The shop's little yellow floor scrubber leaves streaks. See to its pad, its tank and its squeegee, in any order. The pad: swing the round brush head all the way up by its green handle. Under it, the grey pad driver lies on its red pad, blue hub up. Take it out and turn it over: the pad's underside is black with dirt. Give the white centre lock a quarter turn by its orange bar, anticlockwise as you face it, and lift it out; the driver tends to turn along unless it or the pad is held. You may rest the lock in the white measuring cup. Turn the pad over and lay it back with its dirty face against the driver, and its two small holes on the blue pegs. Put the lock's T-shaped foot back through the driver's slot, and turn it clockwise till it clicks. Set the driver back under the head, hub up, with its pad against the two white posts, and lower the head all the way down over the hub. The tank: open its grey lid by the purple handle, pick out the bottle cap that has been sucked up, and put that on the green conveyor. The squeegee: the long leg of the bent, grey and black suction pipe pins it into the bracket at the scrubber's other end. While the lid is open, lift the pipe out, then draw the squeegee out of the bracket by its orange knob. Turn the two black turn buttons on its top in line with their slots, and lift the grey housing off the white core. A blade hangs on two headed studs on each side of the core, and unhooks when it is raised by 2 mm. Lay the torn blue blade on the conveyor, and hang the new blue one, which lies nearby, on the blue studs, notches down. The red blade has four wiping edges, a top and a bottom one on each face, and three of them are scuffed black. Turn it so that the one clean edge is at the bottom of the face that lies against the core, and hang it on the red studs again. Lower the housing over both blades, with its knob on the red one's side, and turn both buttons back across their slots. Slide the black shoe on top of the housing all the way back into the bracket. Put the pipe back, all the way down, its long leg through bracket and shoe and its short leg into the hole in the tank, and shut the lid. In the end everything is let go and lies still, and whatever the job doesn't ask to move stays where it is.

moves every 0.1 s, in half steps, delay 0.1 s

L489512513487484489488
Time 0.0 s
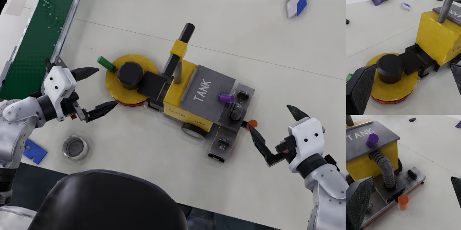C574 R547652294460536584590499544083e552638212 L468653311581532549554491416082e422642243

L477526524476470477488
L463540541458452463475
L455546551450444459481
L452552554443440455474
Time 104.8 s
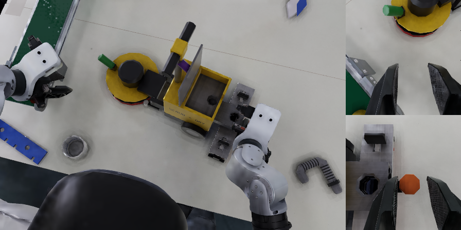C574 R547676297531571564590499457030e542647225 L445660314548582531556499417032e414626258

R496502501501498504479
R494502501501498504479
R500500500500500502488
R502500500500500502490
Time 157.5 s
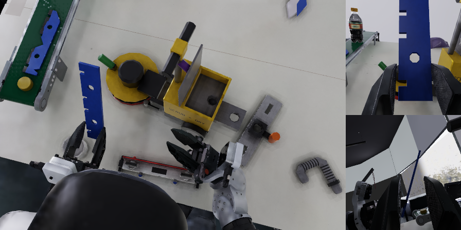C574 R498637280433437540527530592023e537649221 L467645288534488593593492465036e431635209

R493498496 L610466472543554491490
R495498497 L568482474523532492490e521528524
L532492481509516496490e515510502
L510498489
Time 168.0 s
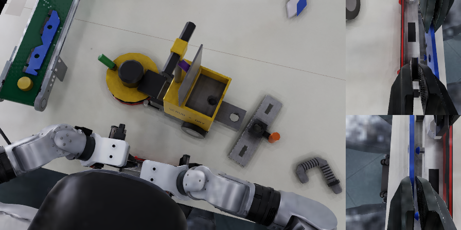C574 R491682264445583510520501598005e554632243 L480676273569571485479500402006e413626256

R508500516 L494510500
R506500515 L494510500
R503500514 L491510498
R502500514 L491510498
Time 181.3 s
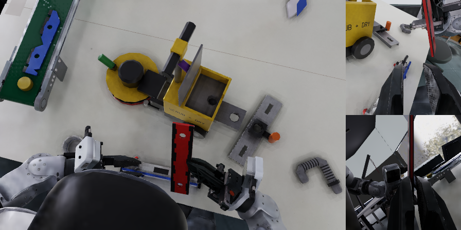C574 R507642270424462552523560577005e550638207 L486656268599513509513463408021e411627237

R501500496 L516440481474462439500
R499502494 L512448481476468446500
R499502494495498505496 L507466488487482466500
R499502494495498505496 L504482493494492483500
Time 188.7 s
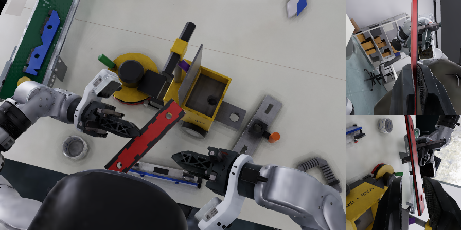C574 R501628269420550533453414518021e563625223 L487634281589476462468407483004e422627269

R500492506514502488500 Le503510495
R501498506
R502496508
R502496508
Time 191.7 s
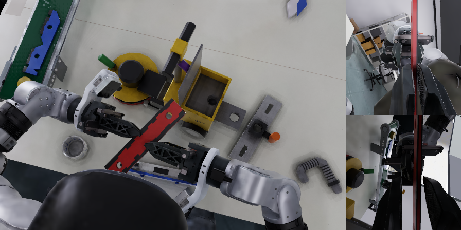C574 R489636277411524539467407484021e549643225 L487633281589476462468407483005e422628268

R490494494502496501479
R492498494502496500490 L500496498
R495500495 L500494498
R495500495 L500494498
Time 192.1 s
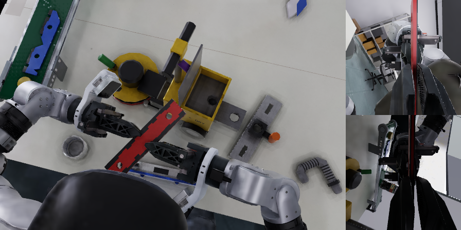C574 R489635277411523539468407483005e549643226 L487634281590477463469407482005e422628268

R495500495 L500494498
R495500495 L500494498
R497502495 L501496498
R497502495 L502496500
R497502495
R497502495
R497502495
R497502495
R497502495
R497502495 L501496498500500498519
R497502495 L502496500500500498519
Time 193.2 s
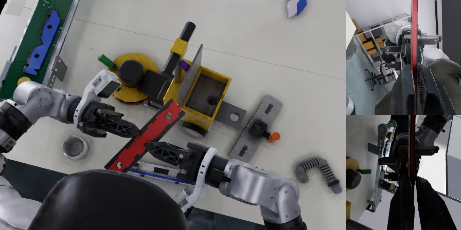C574 R489635277411523539468407482005e549643226 L487634281590477463468407482006e422628268

R497502495 L500500500502500500513
R497498497 L499508502
R497496497 L499508502
R498496499 L499506504
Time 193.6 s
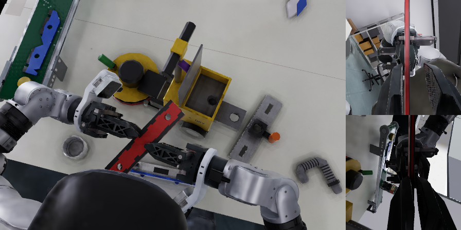C574 R489635276411524538467407482005e549643226 L487633280589474462466408483022e422628268

R498496499 L499506504
R512504489482504501496 L476512512
R526512479461508500496 L454516520
R539520474436512500496 L449530511514494505500
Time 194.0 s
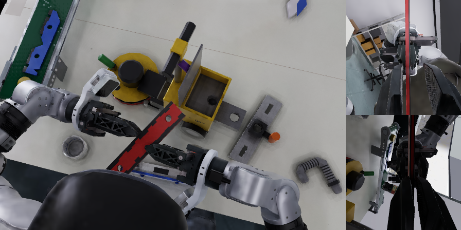C574 R490636275412527538466407488005e550642225 L485634282589476462467407482022e421628268

R539522474424516503496 L456542497527488510500
R534524481419524504496 L469558477551480514496
R528526489417528505496 L479562466570478517500
R519530501419532504496 L483566465585476519493
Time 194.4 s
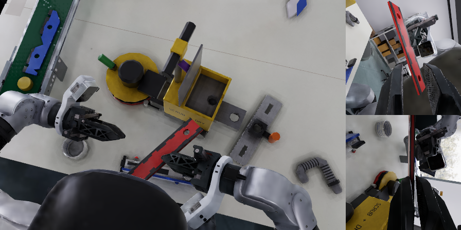C574 R497641271416544532468413538005e556636221 L477645279595492469479412458019e415625260

R515536509418536502496 L484564471592478522495
R507544519421542498496 L484560477597480523494
R504552524422544493496 L482560480595484525500
R497562528425550488496 L477560483594484529500
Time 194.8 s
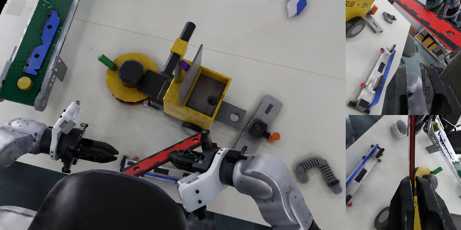C574 R498648274423558527483441578005e557635225 L473658274597520486500443418012e410623247

R495570528426552484496 L475562484593486532500
R494586526429554475496 L478554485580486531500
R498596525429554467496 L480546487569490528500
R503604520439550462496 L489526488541494516500
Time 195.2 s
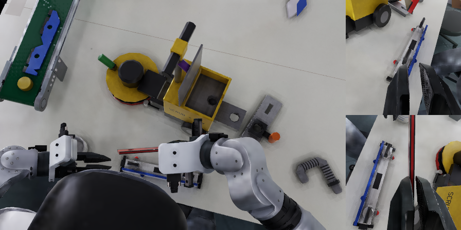C574 R495660279437575519504479598005e551637238 L468668272591540511516490402012e409622237

R508606515444546459496 L498512490520500507500
R512592507465532470496 L498506490
R515576502482520480496 L499504490
R513542503498508490496 L499504490
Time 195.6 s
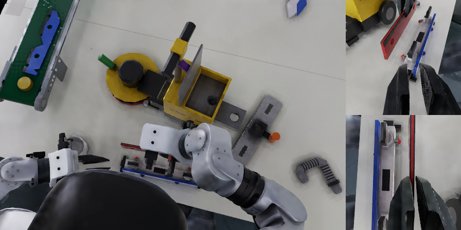C574 R494674279453588509520501598005e544638247 L467669272590542515516501401012e409623234

R506516509 L499504490
R503500512 L500504492
R503498512 L502502493
R502498510 L502502493
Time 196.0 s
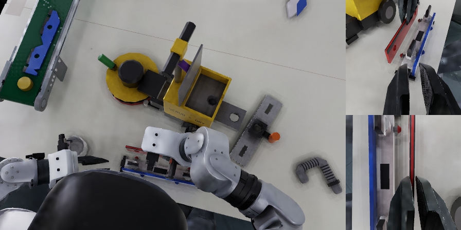C574 R495678278456589508522502598005e544639246 L467670271589542515517500401012e409622233

R504498509 L501500496
R502496508
R501496506
R501498506
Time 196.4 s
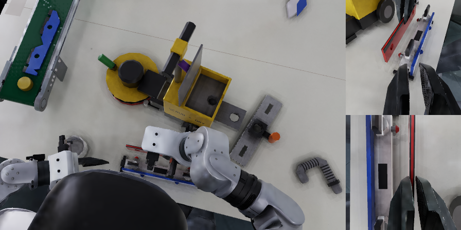C574 R496678279456589509522501598005e544639246 L467670270589542515517499401012e409622233

R501498504
R501498504
hold
hold
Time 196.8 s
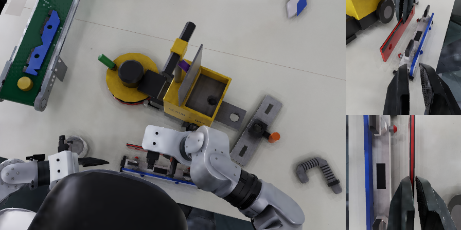C574 R496678280456589510522500597005e544639246 L467670270589542515517499401012e409623233

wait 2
L517516487510512506500
L535532475521526509500
L550548460532538512500
L552556454535542516500
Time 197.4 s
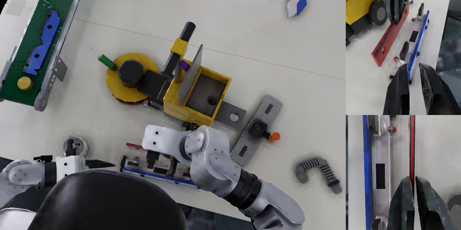C574 R496678280456589510522500597005e544639246 L471672268590543510508507401012e410626234

L552560454531540517500
L554556459529538515500
R500508494 L549550473518524512500
R499516488502498501496 L544544487508514508500
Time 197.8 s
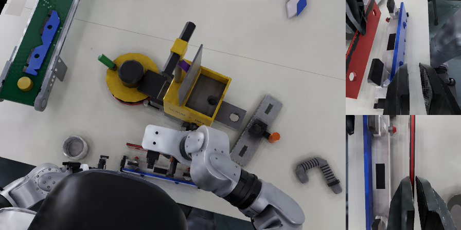C574 R496678280456589510522500597005e544639246 L481681262588548499484526405012e415634235

R497524482 L535532499501504506500
R497526480505496503496 L528526505
R496518478 L515516502
R495510479 L508510500
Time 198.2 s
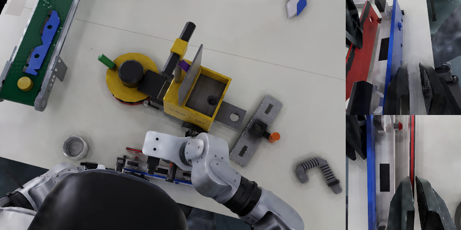C574 R496682277455588511522499597005e544641242 L487686262586551497481528406012e419639237

R490504478 L503506497
R492506475 L503504497
R492506475 L504502499
R492506477 L504502501
